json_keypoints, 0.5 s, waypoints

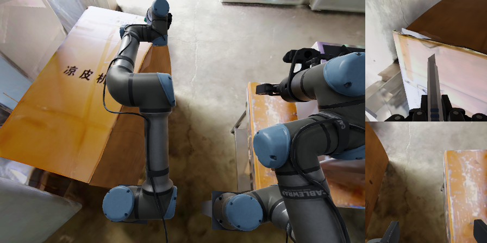R 376 -286 521, 47 -2 -88, -1 -100 1, 88. L 978 256 283, 57 35 -74, -82 19 -54, 20. Camera 10 6 1052, 41 1 -91, 7 -100 2
{"right": {"points": [320.0, -283.5, 627.6, 376.4, -231.7, 520.7, 375.3, -339.3, 522.2]}, "left": {"points": [909.5, 214.5, 371.8, 961.7, 259.9, 271.8, 994.5, 252.2, 293.4]}}

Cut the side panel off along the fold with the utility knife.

{"left": {"points": [927.9, 208.8, 357.5, 988.1, 253.4, 263.1, 1004.8, 249.2, 274.0]}}
